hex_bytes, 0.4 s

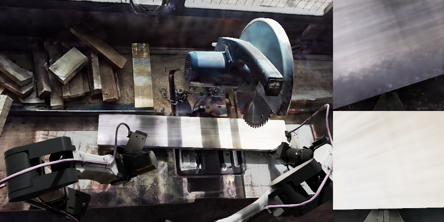R 534 948 247, -35 89 30, 85 43 -29, 0. L 9 946 243, 16 79 59, 95 3 -30, 0. Camera 968, 12 91 39, 99 -13 0

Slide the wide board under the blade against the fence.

8267F48178067FB7FFFFF8577D48457EF804806FFF
